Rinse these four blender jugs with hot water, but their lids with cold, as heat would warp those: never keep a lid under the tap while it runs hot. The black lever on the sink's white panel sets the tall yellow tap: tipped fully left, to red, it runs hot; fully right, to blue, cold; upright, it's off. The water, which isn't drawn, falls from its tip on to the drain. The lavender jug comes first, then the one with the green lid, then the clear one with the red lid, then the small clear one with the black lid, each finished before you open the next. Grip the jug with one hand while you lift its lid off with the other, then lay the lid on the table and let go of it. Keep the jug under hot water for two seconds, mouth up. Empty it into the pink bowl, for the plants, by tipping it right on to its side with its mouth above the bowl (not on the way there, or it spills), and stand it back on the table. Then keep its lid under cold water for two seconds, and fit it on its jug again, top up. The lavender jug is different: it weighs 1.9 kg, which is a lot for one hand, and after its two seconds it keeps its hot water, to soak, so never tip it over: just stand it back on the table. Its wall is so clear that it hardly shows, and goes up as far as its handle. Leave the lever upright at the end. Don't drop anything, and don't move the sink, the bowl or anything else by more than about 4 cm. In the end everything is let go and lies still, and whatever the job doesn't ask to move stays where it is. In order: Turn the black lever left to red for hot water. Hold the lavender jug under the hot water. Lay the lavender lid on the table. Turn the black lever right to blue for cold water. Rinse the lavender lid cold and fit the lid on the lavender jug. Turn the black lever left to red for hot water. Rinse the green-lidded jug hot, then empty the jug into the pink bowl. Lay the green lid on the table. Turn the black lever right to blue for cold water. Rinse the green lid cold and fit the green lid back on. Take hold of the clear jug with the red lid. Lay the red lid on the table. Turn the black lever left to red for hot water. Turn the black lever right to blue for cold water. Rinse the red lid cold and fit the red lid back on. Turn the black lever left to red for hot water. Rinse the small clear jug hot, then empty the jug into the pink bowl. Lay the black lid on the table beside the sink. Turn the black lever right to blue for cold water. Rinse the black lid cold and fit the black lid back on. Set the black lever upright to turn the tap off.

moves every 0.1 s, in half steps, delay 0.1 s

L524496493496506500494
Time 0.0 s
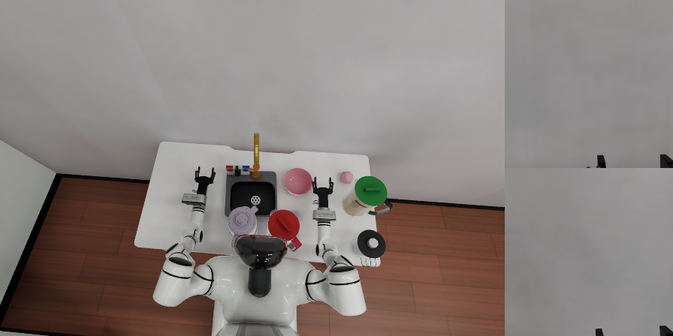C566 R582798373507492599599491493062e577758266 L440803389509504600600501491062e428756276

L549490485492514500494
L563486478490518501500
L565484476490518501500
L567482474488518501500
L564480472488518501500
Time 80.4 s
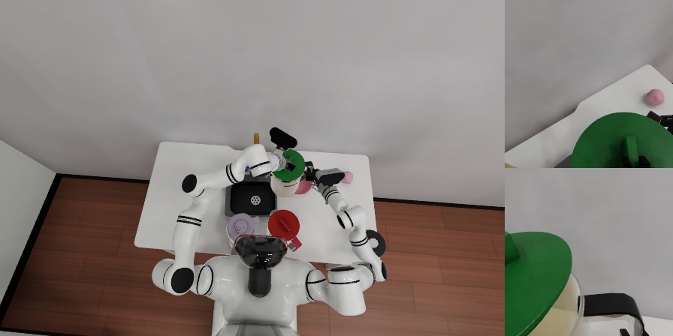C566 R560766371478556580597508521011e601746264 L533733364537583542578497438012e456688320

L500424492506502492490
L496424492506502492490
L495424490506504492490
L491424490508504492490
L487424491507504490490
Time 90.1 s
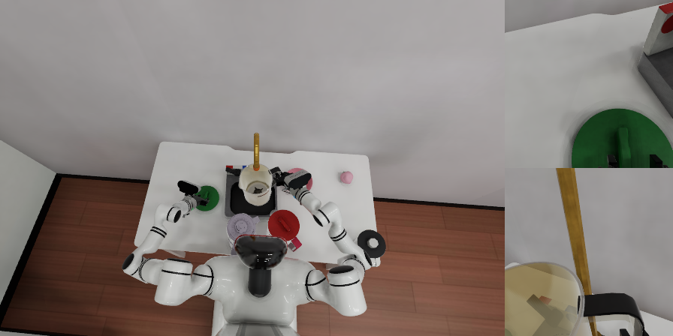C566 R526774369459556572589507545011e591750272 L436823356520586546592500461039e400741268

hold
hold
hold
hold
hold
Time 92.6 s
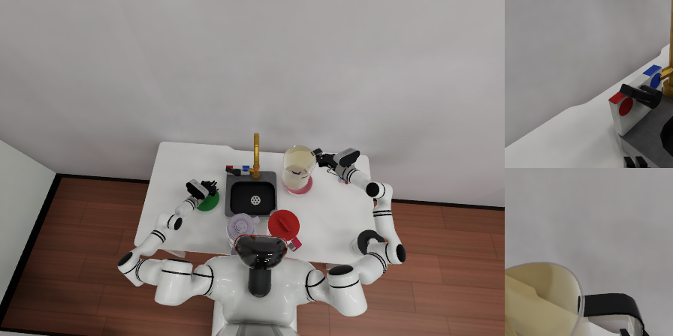C566 R575768390457556571588507547011e611727277 L454806373543553573575525438005e397736272

R558470507499506482490 L528464532526526496500
R546456501500500470490 L530482538518522501500
R538458496498498464490 L534506540508512504500
R534456496498498460490 L532518538
R532460496498498458490 L530520536
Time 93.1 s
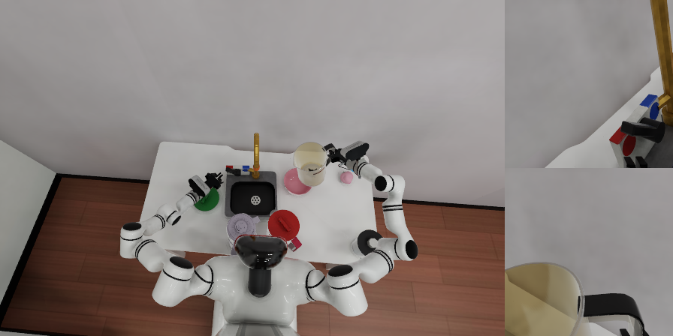C566 R587759391474565571588486545011e615717280 L461804382552544573567531433005e398726291

R528466496498498458490 L517512521
R526470496498500458490 L508504508
R516478497498500458490 L512490499500500508500
R510482497498498458490 L524478499501500516500
R502490498498498460490 L530470500499500514500
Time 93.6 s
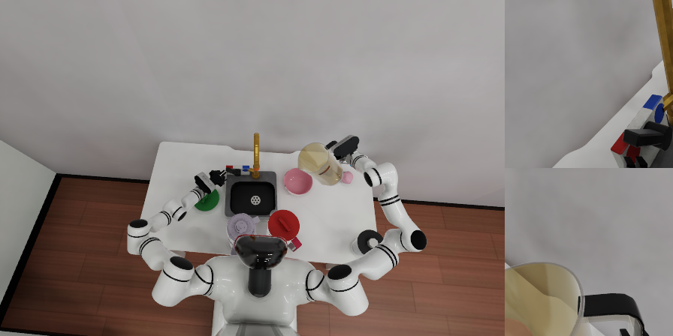C566 R591753390499572570577457546011e614706286 L465804385550547573564538433005e403732290

R502492500498500458490 L528474498497498512500
R496500498498500458490 L532472498497498514500e563610416
R492504498498500458490 L528472498497496518500
R490512499498500458490 L534474500500496526500
R488512501498500458490 L546472501502500530500
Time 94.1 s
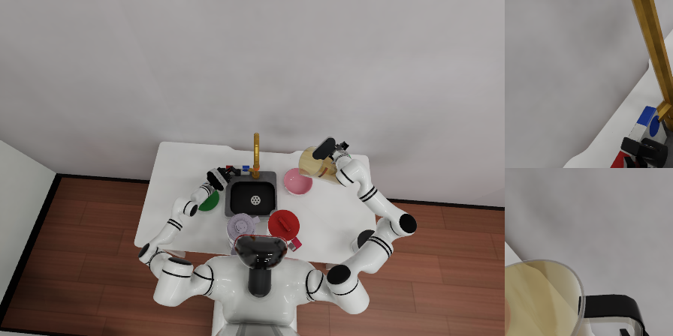C566 R588753390523569568558434547011e606703296 L471798385538557573557548433005e413748278

R484518501498500458490e441502552 L556476501502502532500
R482522501497502456490 L558482501502502532500
R484530501497502456490 L558494499502502528500
R482532499499502456490 L554506497499504524500e541492544
R482536499500502458490 L548512495499504520500e504464568
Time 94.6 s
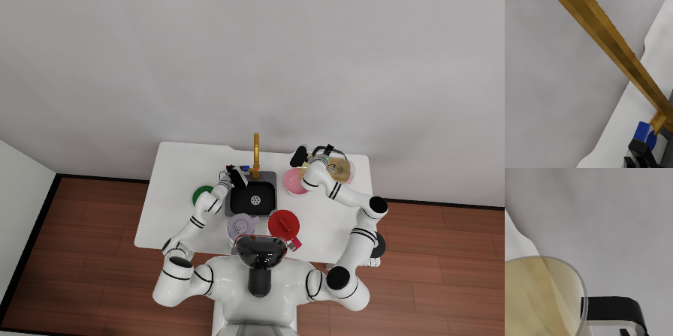C566 R581761391545558567531419549011e589707308 L482796385522565573543561433005e427752285

R482532501500502462490 L538512498501504520500
R492518500500504472490 L522508501501504518500
R494506500500504472490 L510502501501504510500
R494498500500504472490 L504500500e491480521
R490498501500502474490e438500510 Le487478521
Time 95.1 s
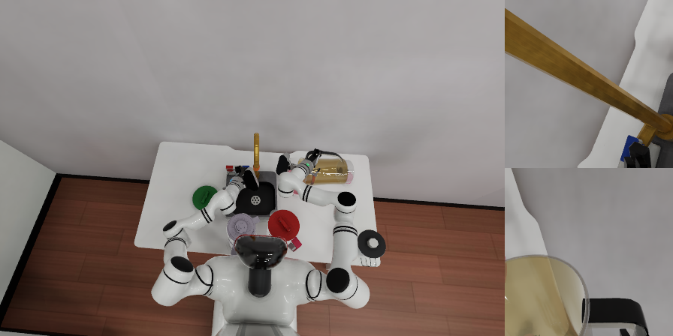C566 R574768391558547567511414551011e572713313 L487798385517567573537564433005e428745297

R500494500501502480490e456494507
R504488500501502482490 L504500500
R504484500501504484490
R500480500501504482490 Le489476521
R502480500503504482490 Le487472525
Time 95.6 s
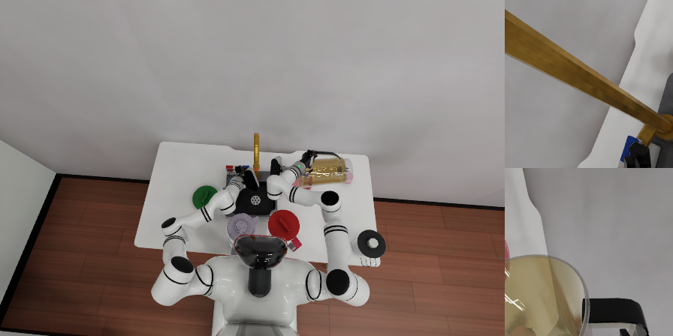C566 R570768391563540567500414551011e562714314 L487797385517566573537564433004e426743299

R502480500503502484490
R506482500501502486490e478494501
R512482499504504492490e486490503
R514486499504504494490 Le495486512
R514486499502502496490 Le495486510
